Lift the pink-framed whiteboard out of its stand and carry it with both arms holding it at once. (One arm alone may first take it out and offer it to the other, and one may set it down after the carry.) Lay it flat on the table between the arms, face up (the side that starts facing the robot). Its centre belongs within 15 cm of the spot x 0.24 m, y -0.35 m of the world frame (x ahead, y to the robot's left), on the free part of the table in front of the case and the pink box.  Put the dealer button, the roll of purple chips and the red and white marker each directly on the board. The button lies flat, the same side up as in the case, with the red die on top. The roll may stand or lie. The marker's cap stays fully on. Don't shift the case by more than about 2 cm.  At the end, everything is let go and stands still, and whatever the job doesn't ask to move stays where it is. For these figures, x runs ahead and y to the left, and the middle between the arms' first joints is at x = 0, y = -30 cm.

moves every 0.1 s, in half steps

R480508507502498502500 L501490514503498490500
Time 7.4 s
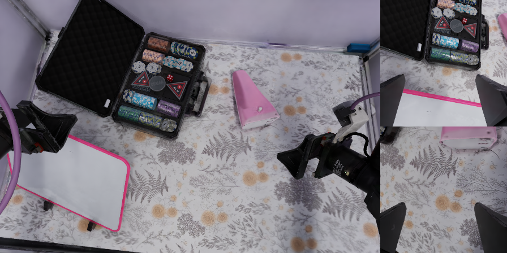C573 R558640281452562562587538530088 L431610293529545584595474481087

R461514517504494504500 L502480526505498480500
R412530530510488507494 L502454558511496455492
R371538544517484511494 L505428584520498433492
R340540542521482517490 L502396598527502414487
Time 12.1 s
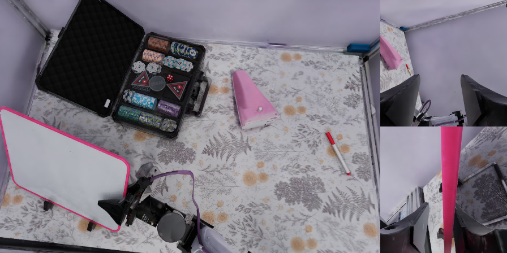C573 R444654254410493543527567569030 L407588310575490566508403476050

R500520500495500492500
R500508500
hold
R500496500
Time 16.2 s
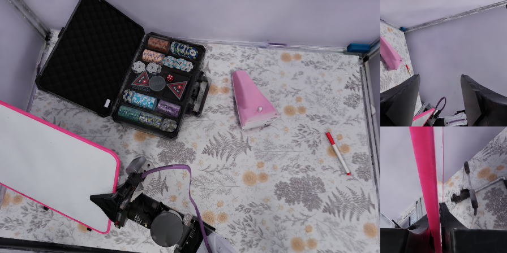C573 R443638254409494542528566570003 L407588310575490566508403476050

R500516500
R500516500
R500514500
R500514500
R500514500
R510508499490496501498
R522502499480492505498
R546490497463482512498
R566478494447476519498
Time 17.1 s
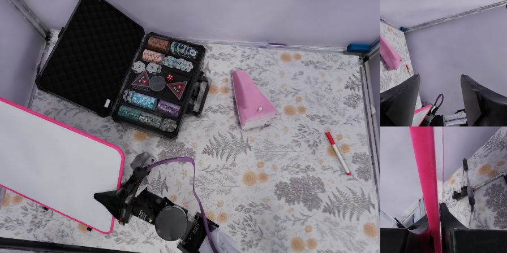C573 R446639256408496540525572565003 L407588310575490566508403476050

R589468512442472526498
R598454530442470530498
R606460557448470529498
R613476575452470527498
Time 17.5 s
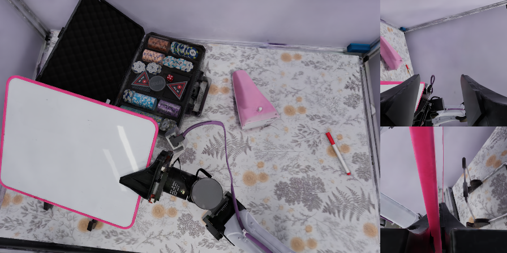C573 R462635266406493534511588547003 L407588310575490566508403476050

R613494581454468525498 L500520500
R608514583455466521498 L500542500
R578528563459466515498 L500582500
R557528542463470510498 L498610500
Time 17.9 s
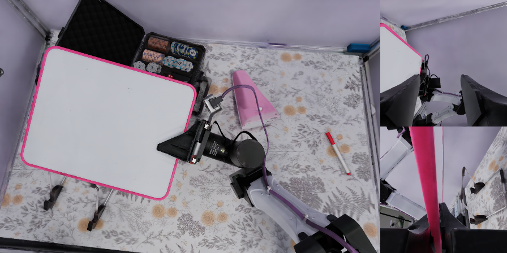C573 R481635284405487529497594533003 L408595309575491566507403478050

R527516512470476508498 L498632502
R501506492480480505498 L495646508
R491506487484486501498 L495628508
R490512495484492499498 L494600506506500504500
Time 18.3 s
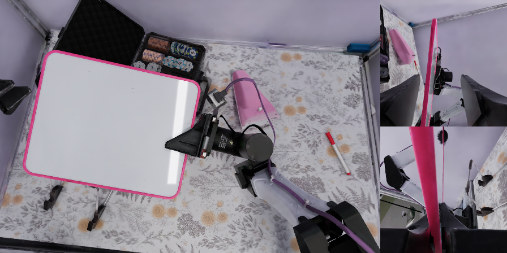C573 R484634283404483521490595530003 L408615310574491566505402480050

R490520503482498497498 L498552502510500505500
R490520507480500497498 L498524502510500507500
R491522509482500497498 L498512502506500504500
R493522508484502497498 L496512504
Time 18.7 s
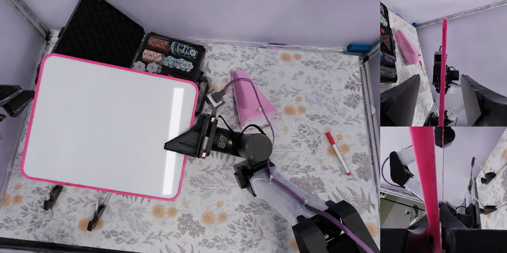C573 R483634283403483519489595528003 L408618309575490566508403477050

R495518508488502497498 L496514504
R498514506492504497498 L496514504
R500506506496504498498 L496514504
R500502506 L496512504
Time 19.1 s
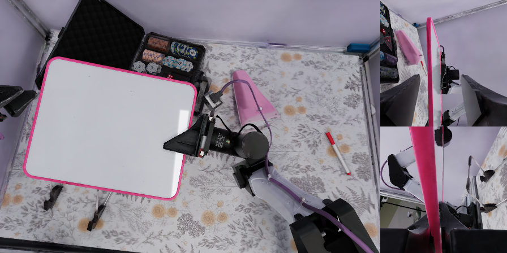C573 R483636283403486520491597522003 L408619310575490566509403475050

L498506502
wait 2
R502498496
R502498496
R502498496
R500498496
R500498496
R502498496
L513502511498502500500
L526506524498504500500
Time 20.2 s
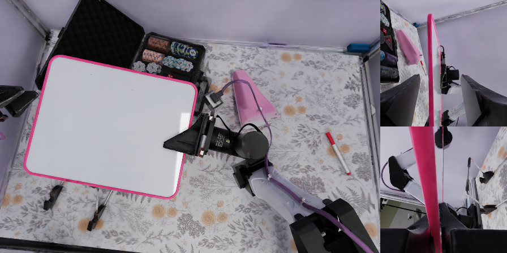C573 R483636284403487522491597521003 L408621310575490565508403477050

L551512547496506500490
L569514568496508500490
L569510576498504502493
L563506574
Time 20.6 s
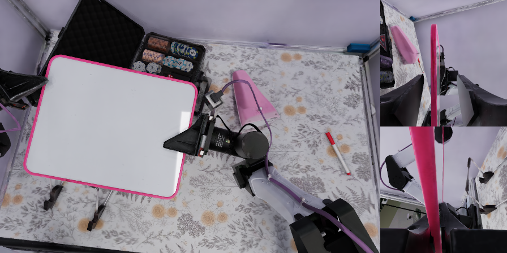C573 R483636284403486522491597522003 L420622318579491561505402479041

L538504556
L521500541502494504500
L504500528502494504460
L497500518502496504460
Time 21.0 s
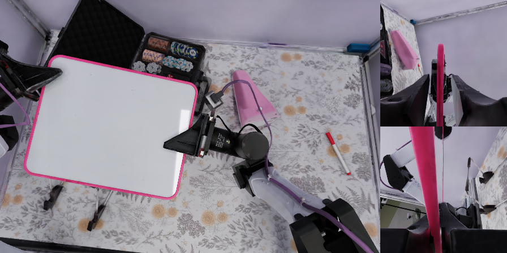C573 R483636284403486522491597522003 L424622323578492562505402481016

L497500512504498504474
L499498510504498504495
L499498510504498504495
L499498510504498504495
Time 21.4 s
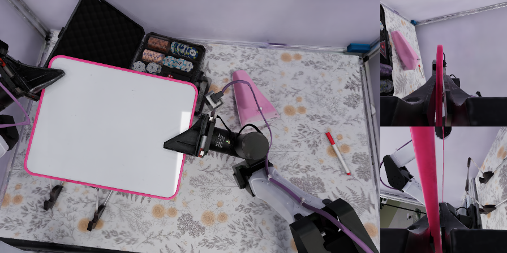C573 R483637284403486522491597522003 L424623323578492562506402481005

R509498491498500498498 L510500503502498502495
R521498483496500498498 L520502495
R547498459490502497498 L551512477494500498495
R572494441486504495498 L574520461490500497495
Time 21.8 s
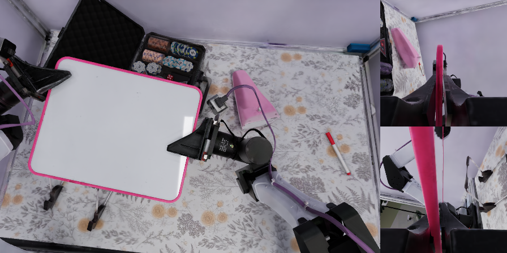C573 R485637282404487524492598520003 L427624323579493561505402482005

R593492420482502495498 L598524442486500497495
R602484411482502495498 L610512433488500497495
R606482409482502495498 L614512429486500497495
R604484409480502495498 L614522431484500495495
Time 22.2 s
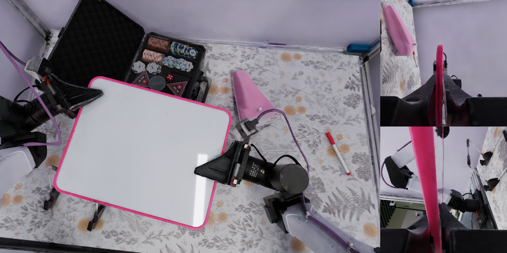C573 R503636267405494531496600509003 L447630312582498557502400493005

R602490411476502494498 L612534431480500495495
R603494413474502494498 L612544431478500493495
R597494418474502494498 L604542431478500493495
R589494422476502496498 L598538434480502493495
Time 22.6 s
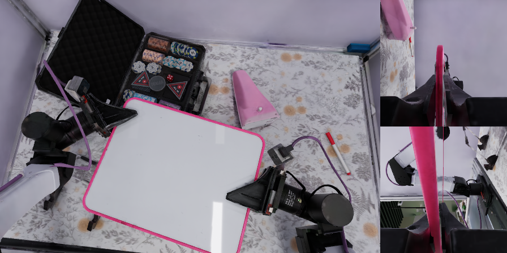C573 R520635254407500536499600497003 L466637302584503554500400504005

R566494442482498497498 L569526447486500495495
R547496457488496497498 L547518459490498495495
R523498478492494499497 L518512475492496497495
R511500487494494500497 L503508482494496496495
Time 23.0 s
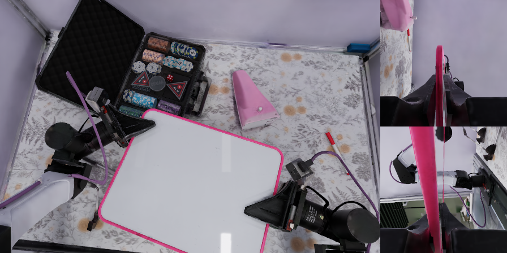C573 R527634248408503538500600491003 L475640297585504553499400509005

R503500492496494500497 L495504486
R502500494498492500497 L495502486
R502500494498492500497 L495502486
R502500494498494500497 L495502488
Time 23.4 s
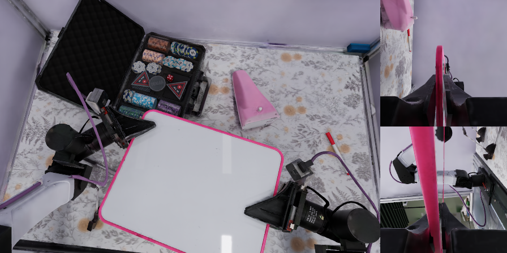C573 R527635248408504538500600491003 L475640297584504554499400509005

R502500494498494500497 L495500490
R502498496 L496496494
L498494496
L498494498
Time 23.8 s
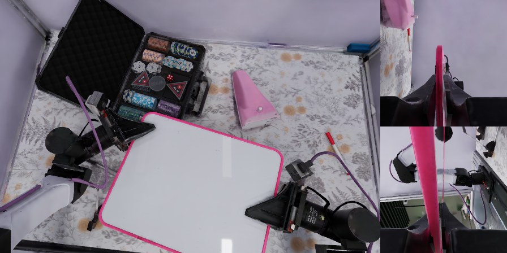C573 R528635247407504537500600490003 L475641295584504554499401510005

L498496500
L498496500
L498496500
hold
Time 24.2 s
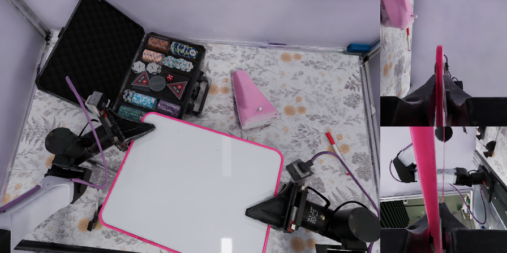C573 R528635247407504537500600490003 L475641295584504554498401510005

hold
hold
hold
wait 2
L500500500500502502514
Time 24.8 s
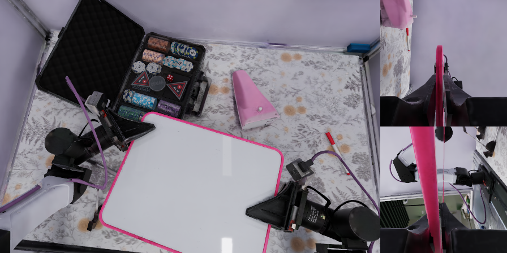C573 R528634247407504536500600490003 L475640295584504554498401511005

L500500500500502502507
L502500500502502502506
hold
hold
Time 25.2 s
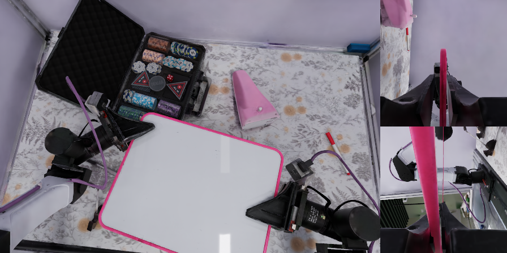C573 R528634247407504535500600491003 L475640295584504554497401511013

hold
hold
L480500495502500502519
L459500489502500502519
R508510505498500498498 L427496485504500504526
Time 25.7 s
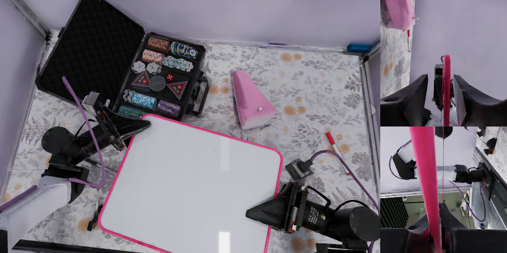C573 R528634246406503534500600491003 L473641296583505556498401513030

R517520509498500494498 L404494476506502504513
R529534512497496490498 L435494518513500519514
R539548514493494488498 L472498562518498535506
R541556507489492487498 L519506611524498557507
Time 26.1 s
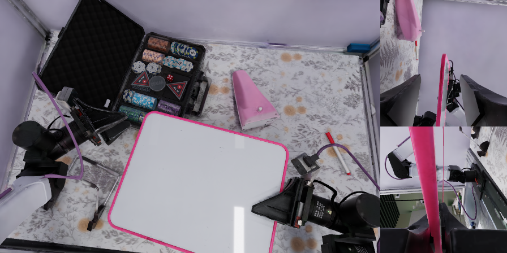C573 R531635249406505533504600497003 L458640300579508561503400509048

R536560496485490489498 L539514642529494572500
R527558482483488491498 L543552646522492589506
R520556469482484495498 L537588632512492599500
R519552459480482499498 L525606603507498608506
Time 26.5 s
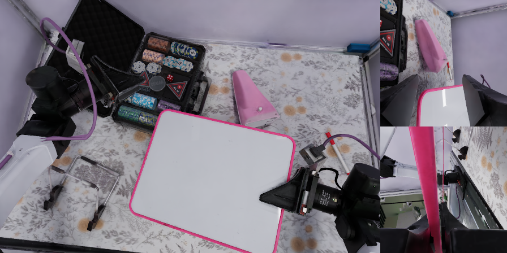C573 R538643255407516532516599499003 L467636325571526565542410490055

R519544455480482501498 L515608579507506612500
R527542454482482501498 L505606550505516612506
R533542456482480499498 L498604530503522612500
R545552457480478495498 L490598507501530612506
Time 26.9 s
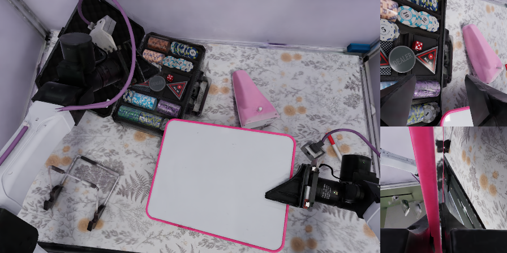C573 R545652256406523525525597502003 L470644335555553564579442481061

R553558456480476493498 L486590493499536610500
R545556451478478499498 L479580481497542606505
R528550444476480504498 L476570477494546601500
R512546437468484504498 L479568483493536577500
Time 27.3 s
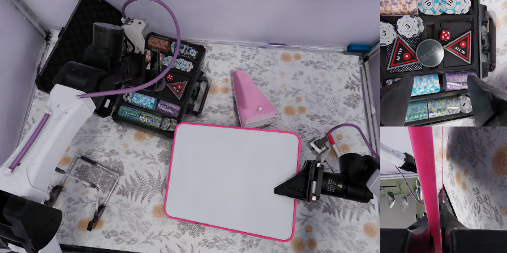C573 R553661259405524522527596511003 L470650335538572558591479466066

R504548434464486504498 L486568495492528557500
R500536434460488503498 L490562503492516535500
R498530436460488499498 L497552512495508520500
R498522434458488499497 L503534510499504512500
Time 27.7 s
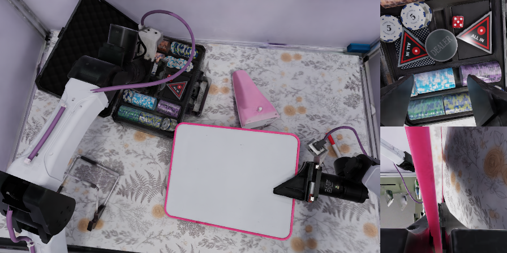C573 R553665259405520522524596514003 L467658334528582551590497456066

R496518434456488497497 L508520507500504506500
R496516434456488499497 L511510509
R496516434454488499497 L515510509
R496516434454488499497 L515510509
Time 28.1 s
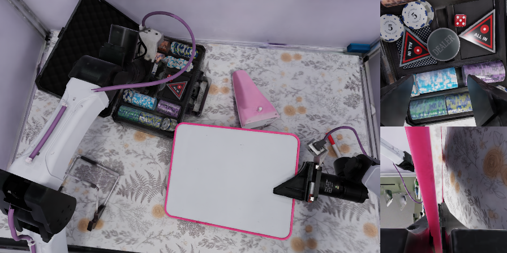C573 R554666259405520522524596515003 L467658334527582551589499455066

R496516434454488497497 L514514507
R496514436456488497497 L512514505
R496510438460486497497 L508510503
R494508444464486494497 L504504504
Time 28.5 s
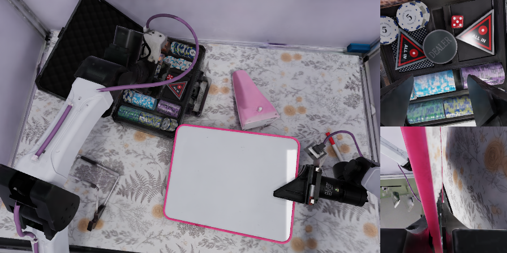C573 R554666257404519522521597507004 L469661334527583550589499454066

R495508452469484492497 L500496506
R495508456475482492496 L500494506
R500510464481484489496 L500494506
R500510472487486491496 L500494506
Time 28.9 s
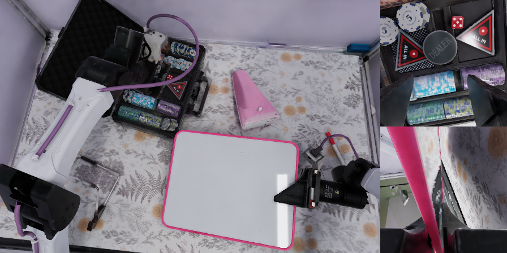C573 R554666253404521518521598498006 L469661335527582550589499454066

R501510480493488492495 L500496504
R499508488496492494494 L500496502
R500504496
R497494508506502502500
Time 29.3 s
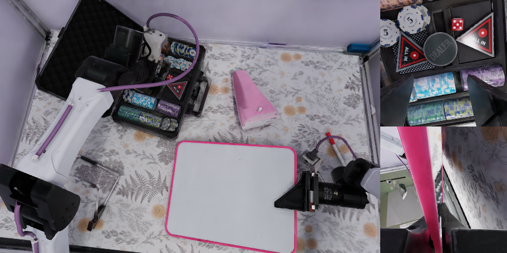C573 R554668250404526512525597495003 L469660335527582551589499454066

R497494508506502502500
R497496508506502502497
R497496508506502502497
R497496508
R499496508
R499496508
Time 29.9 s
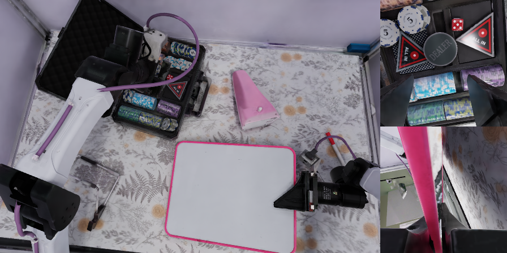C573 R554668250404526511525597495003 L469660335527582551589499454066

R501496508
R501496508
R501498508504502502514 L507514514
R503500508504502500509 L514526527500496500500
R508510507504504494526 L523548539
R513514515505510490516 L525574540
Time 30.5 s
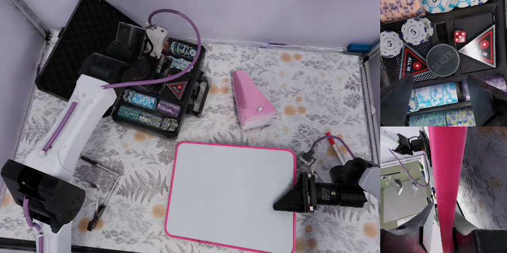C573 R554671248405531506530595495023 L470662340527581553589500454066

R519524519507512484528 L520578523494496500500
R525528520509512479516 L515564511
R531528522511512479524 L510536503
R535528522509512479514 L508522501
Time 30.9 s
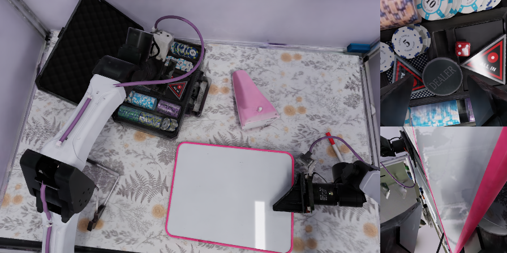C573 R557677248410543504543590494053 L472670342526581552589500455066

R545516521509512487511 L506524498
R555504520510512495500 L505526492
R565492520512510501500 L504520494
R573486519512508505500 L503520492
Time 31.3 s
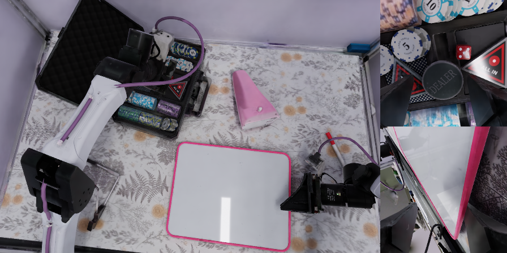C573 R565680248414551507551586493060 L472671343526581553589500455066

R573470513511504509500 L503518490
R571454507511502509500 L503518490
R573448519519490489500 L503518490494496500500
R576448531526482470500 L503514490
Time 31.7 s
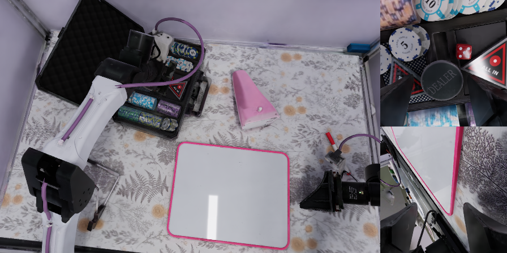C573 R578676250417555507555583495060 L472672342526581552590500455066

R584458553533474448491 L504508494
R591462570540470433491 L502508494
R602470594547472421489 L498508496
R611482611549476417495 L496508496
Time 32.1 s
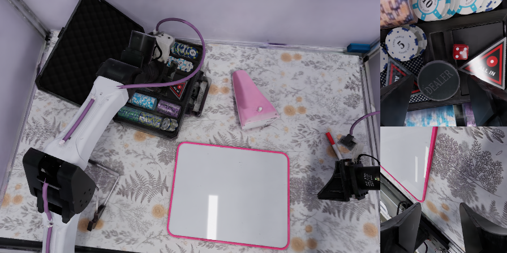C573 R589672256435576503576564514050 L473672342526581552590499456066

R623494630552484412492 L498506496
R632498648556492410495 L498506498
R615492639555498422494 L498506498
R601480630552500435500 L498506498
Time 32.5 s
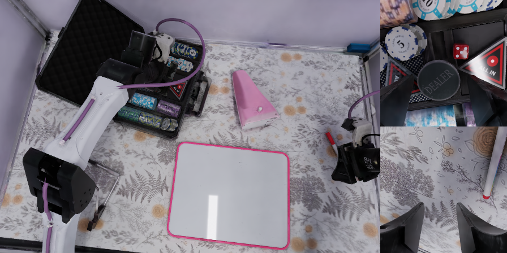C573 R603675270471595512592525530042 L473673342526582552590499456066

R573472602543502459500 L498504498
R549470575535500476500
R530470558529500490500
R519470549528498494500
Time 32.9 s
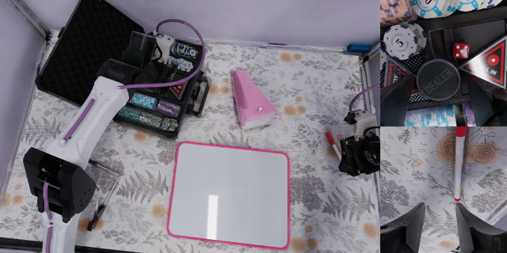C573 R610675277487597519595507530040 L473673342525582551590499456066

R515470547526498498500
R513470545526498498500
R509472540522498501500
R506476530518498503500
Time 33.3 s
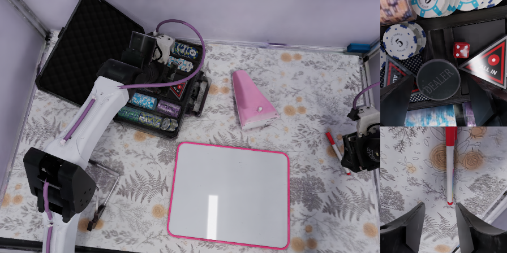C573 R612674280489596524595503531040 L473673341525582551590499456066

R501484520512498503500
R499496508504498504500
hold
R502504496
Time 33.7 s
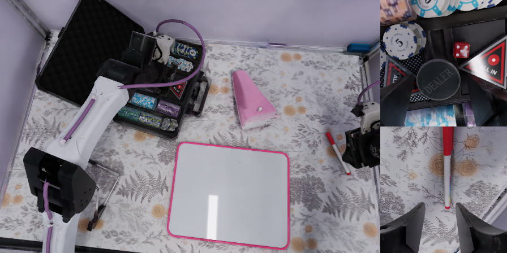C573 R611671283488594530595502531040 L473673341525582551590499456066

R502506494
R500506494
R498508494
R498508494
R498508494
R498506494
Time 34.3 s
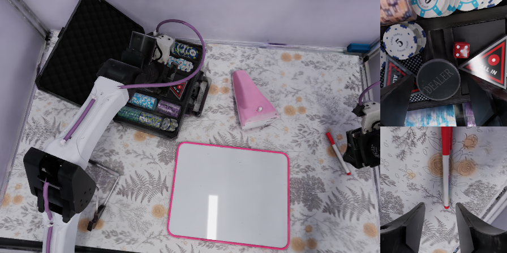C573 R612671283488594531595502532040 L473673341525582551590499456066

R498506494
R498506496
R500506496
R500506498
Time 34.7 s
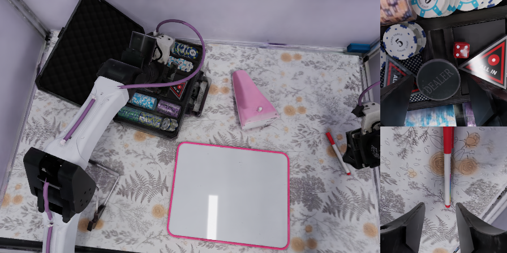C573 R612671283487595530595503532040 L473673341525582551590499456066

R502506498
R502506498
R502506498 L500498502502500500460
R502504500 L500498502502500500460
R500504500 L500498502502500500460
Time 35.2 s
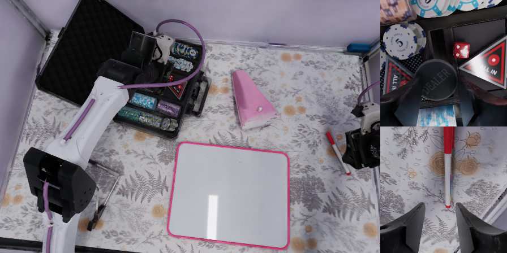C573 R611671283487595529595503532040 L473673341525582551590499456041

L500498502502500500460
L500498502502500500460
L500498502502500500460
L500490502
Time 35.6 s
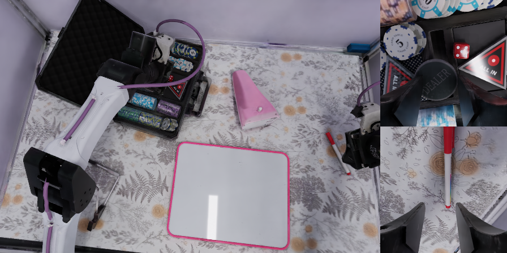C573 R612672282487595529595503532040 L473673342525582551590499456041

L500482500
L500452498
L500424498
L512402475500504500490
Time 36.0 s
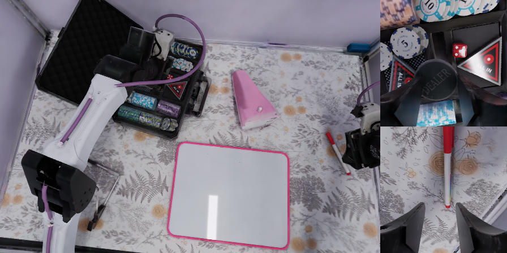C573 R612672282487595529595503532040 L473666343526580553590500456041

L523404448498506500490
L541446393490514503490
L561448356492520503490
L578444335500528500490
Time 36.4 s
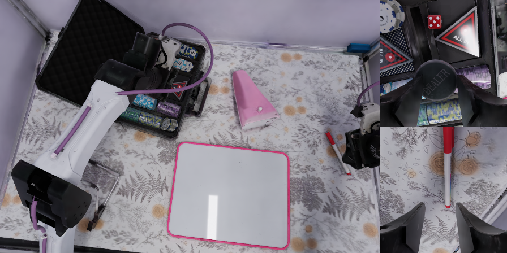C573 R612672282487595529595503532040 L477665327526586544587499451020

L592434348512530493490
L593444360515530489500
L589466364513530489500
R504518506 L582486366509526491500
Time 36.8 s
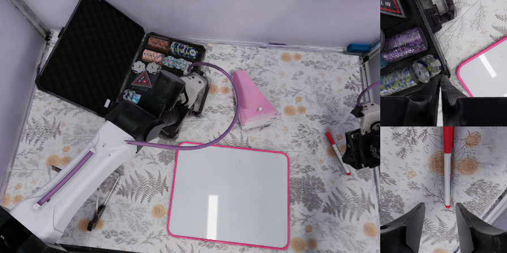C573 R612672282487595529595503532040 L490661303535585540577499436000

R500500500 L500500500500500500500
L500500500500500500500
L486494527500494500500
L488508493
